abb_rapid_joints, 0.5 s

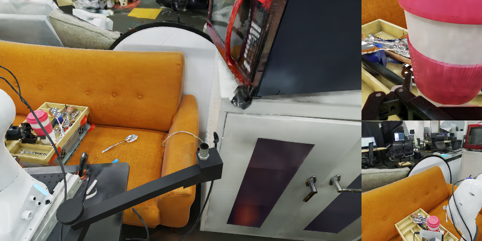R joints 33 85 17 -72 -81 95 -24, 517 224 227, 40 -81 -42, -89 -45 2, 87. Camera -339 -469 1073, 73 -4 -68, -6 -100 0
MoveAbsJ [32.6,84.9,17.1,-71.9,-80.6,94.6,-23.6], vmax, fine, tool0;
g_MoveTo 87.2;

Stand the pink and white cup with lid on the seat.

MoveAbsJ [32.4,84.0,16.3,-74.1,-82.2,96.5,-22.0], vmax, fine, tool0;
g_MoveTo 86.6;
